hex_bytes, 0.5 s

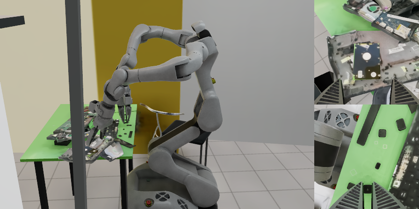R -204 782 1828, 1 100 0, -93 1 -36, 14. L -321 723 1439, -36 91 22, 55 2 84, 86. Base. Camera 822, 0 34 94, 100 0 0

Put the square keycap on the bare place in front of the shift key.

6868817F47FC7EC2A3E64800800800800800800454800800800
